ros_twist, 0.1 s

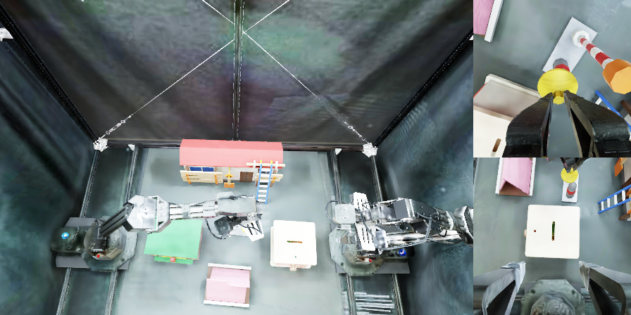R -4 -301 340, 1 45 -89, 100 0 1, 54. L 48 -54 146, -1 3 -100, 91 42 0, 11. Camera -216 4 1238, 43 -1 -90, 2 -100 2

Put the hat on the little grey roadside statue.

right_twist: {linear: {x: 0.000, y: 0.000, z: 0.000}, angular: {x: 0.00, y: 0.00, z: 0.00}}
right_gripper: {position: 0.054}
left_twist: {linear: {x: 0.004, y: -0.003, z: -0.004}, angular: {x: 0.01, y: 0.02, z: -0.02}}
left_gripper: {position: 0.005}
